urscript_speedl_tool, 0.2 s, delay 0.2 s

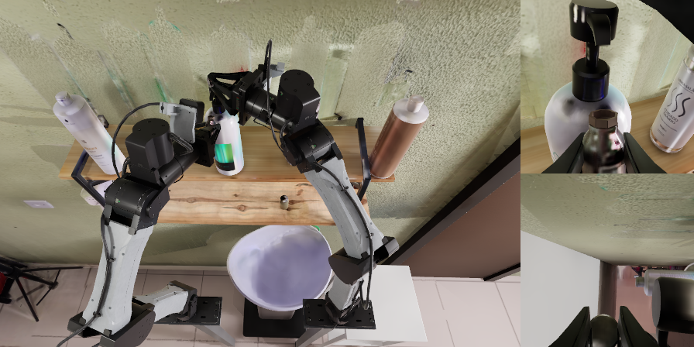R -98 393 486, -86 -14 50, -12 99 7, 19. L -118 485 444, 42 25 87, 91 -12 -41, 23. Camera 990, -2 83 55, 100 2 0

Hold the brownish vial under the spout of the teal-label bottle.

speedl(in_tool([0.002, 0.005, 0.004, -0.02, -0.02, 0.02]), a=5) # right
rq_move(223) # right
speedl(in_tool([0.003, -0.001, 0.001, -0.01, -0.01, -0.01]), a=5) # left
rq_move(210) # left
